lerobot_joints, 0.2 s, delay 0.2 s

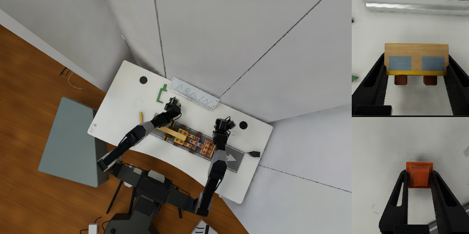R joints 12 141 -110 30 -21 39, 529 -281 48, 42 -26 -87, -52 -86 1, 31. L joints -28 147 -105 2 22 -19, 549 95 45, 70 1 -71, 0 -100 -1, 63. Camera 330 -4 1430, 10 4 -99, 41 -91 0
{"right_j1.pos": 12.0, "right_j2.pos": 141.2, "right_j3.pos": -110.0, "right_j4.pos": 29.7, "right_j5.pos": -20.8, "right_j6.pos": 38.5, "right_grip.pos": 31, "left_j1.pos": -28.4, "left_j2.pos": 146.8, "left_j3.pos": -105.3, "left_j4.pos": 1.5, "left_j5.pos": 22.5, "left_j6.pos": -18.7, "left_grip.pos": 65}

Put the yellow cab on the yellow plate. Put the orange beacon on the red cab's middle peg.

{"right_j1.pos": 14.8, "right_j2.pos": 131.7, "right_j3.pos": -107.8, "right_j4.pos": 35.6, "right_j5.pos": -19.5, "right_j6.pos": 35.4, "right_grip.pos": 0, "left_j1.pos": -29.7, "left_j2.pos": 141.3, "left_j3.pos": -101.6, "left_j4.pos": 3.3, "left_j5.pos": 23.4, "left_j6.pos": -8.2, "left_grip.pos": 22}
